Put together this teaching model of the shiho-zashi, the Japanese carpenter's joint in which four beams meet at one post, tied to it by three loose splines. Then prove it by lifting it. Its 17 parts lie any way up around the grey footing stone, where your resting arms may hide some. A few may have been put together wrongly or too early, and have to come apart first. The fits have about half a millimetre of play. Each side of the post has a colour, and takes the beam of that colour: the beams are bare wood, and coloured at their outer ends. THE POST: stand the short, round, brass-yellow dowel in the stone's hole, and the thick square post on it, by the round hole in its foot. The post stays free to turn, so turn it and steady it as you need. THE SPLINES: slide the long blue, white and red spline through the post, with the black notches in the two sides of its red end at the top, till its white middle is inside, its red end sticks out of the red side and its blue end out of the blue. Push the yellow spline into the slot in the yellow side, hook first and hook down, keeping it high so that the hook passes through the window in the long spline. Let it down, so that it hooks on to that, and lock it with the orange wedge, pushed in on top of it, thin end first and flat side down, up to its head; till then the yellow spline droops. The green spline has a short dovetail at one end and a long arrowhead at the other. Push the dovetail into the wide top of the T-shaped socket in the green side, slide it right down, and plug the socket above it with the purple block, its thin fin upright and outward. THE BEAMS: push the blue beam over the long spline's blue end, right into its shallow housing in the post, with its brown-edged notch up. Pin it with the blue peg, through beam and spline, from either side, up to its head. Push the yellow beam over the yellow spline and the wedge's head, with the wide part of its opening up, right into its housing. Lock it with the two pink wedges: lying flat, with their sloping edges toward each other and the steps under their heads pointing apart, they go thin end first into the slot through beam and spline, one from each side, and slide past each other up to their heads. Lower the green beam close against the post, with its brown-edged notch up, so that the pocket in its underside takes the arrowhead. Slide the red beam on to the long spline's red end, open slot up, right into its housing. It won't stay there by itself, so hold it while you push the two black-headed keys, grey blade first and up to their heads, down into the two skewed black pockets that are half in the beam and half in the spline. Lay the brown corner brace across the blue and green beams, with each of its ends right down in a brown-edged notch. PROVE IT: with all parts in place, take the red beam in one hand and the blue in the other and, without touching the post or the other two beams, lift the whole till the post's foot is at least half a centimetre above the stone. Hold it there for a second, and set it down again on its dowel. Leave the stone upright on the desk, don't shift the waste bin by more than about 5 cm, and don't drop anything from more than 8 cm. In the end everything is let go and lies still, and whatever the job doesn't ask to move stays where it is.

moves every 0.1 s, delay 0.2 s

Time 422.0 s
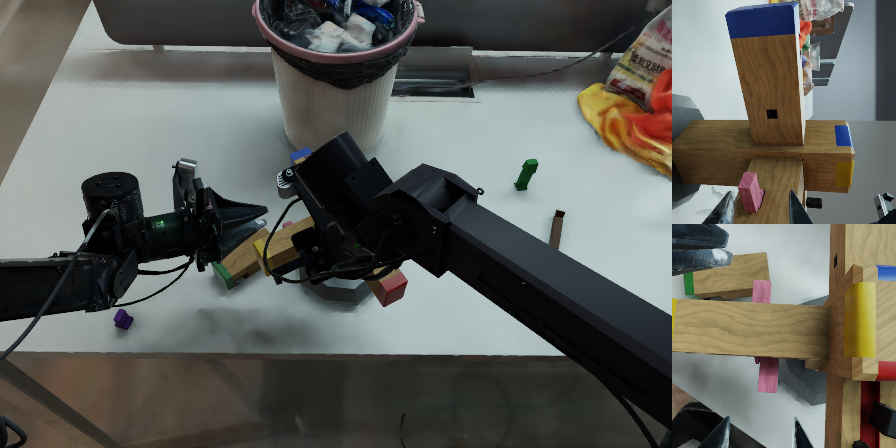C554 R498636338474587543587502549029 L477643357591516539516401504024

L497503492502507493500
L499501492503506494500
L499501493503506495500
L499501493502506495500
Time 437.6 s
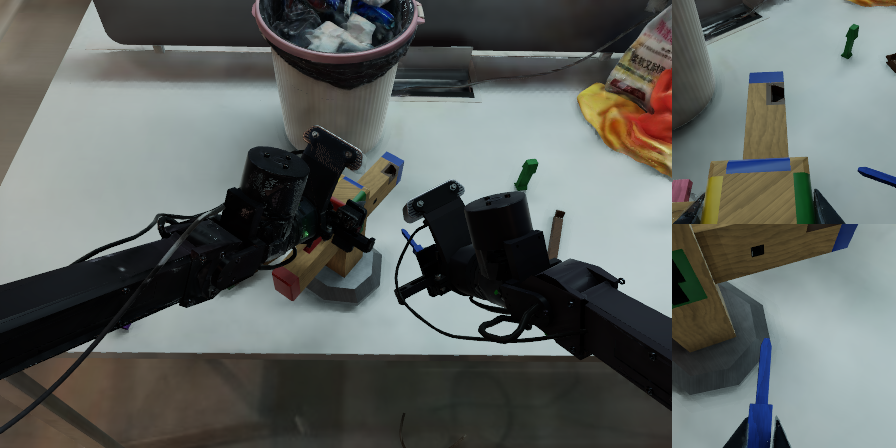C554 R530647344466571562588500548010 L505632358553548570580499439048

R494498505 L499501501500504501490
R495498506 L499501501500505501490
R495498506 L499501501500505501490
R495498506 L499501502500504501490
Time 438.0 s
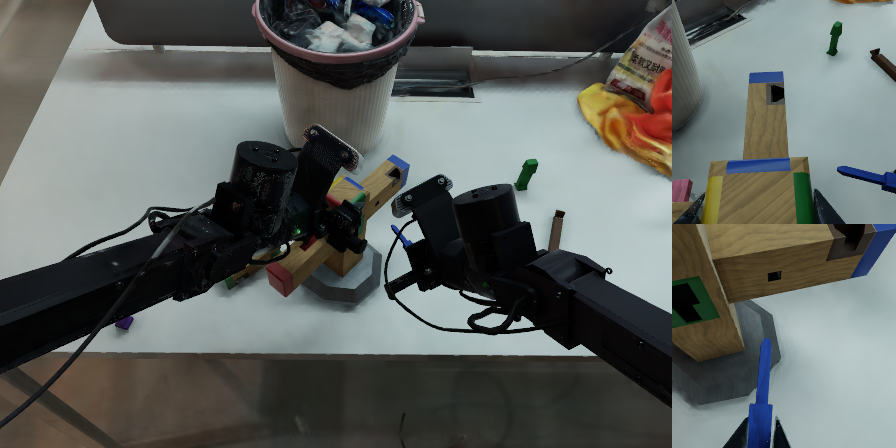C554 R527646346465571561587500550010 L505632358559548565574499433048

R496498505 L499501502
R498498502 L499501502500506502490
R499498501 L499502502500511502490
L499502502500513502490
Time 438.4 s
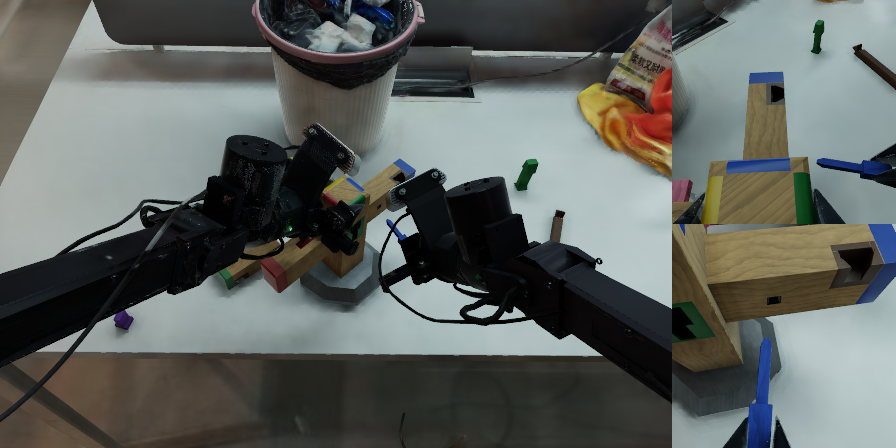C554 R526646348465571561587500550010 L506632358565548559568499427048

L499502502501511502490
L499501502501508502490
L499501503500505502490
L499502503
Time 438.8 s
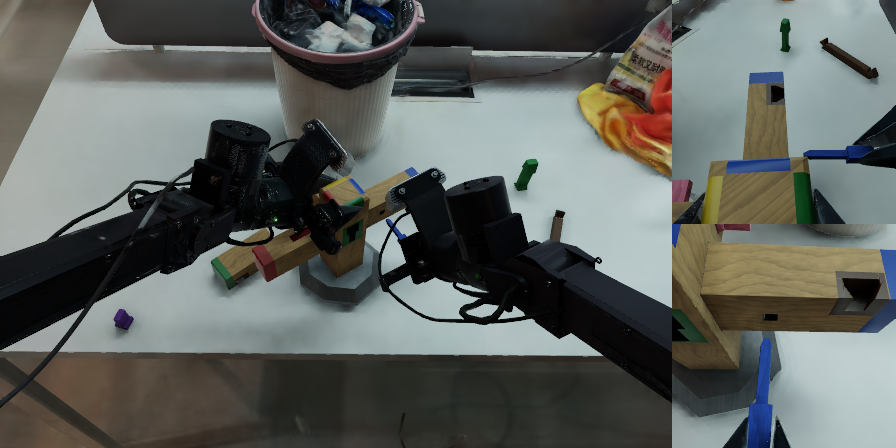C554 R526646348465571561587500550010 L506632357575547547553500415048

L499502503
L499501503
L499501503500497501490
L499502503500497501490
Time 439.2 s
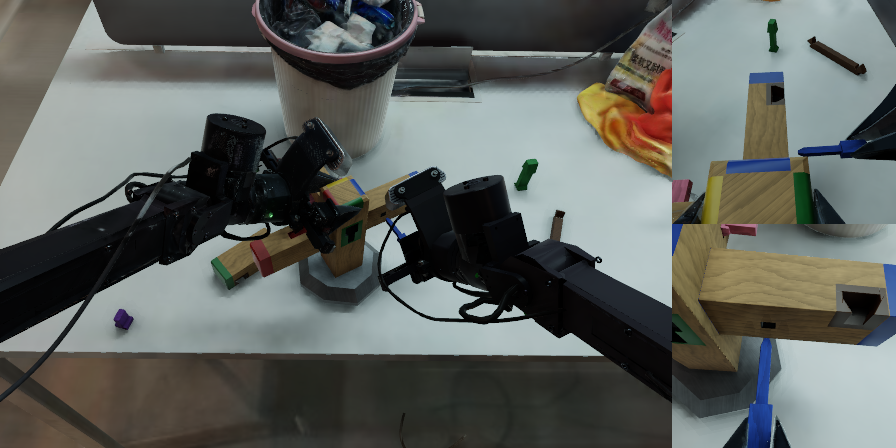C554 R525646348465571561587500550010 L506632357577547543549500413048

L499501503
L499501503
L499501503
L498501503
L498501503
L498501503
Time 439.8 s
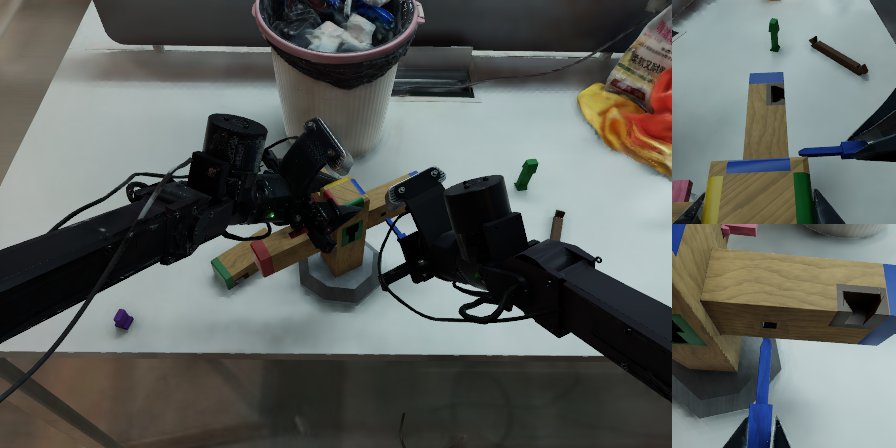C554 R525646348465571561587500550010 L506632357577548543549500413048

L498501502
L499501502
L499501502
L498501502
L498501502
L499501502
L499501502
L499501502
L499501501
hold
L499501501
R499500502 L499501501
R498501504499500502490 L499501501
R497501505
R498501505
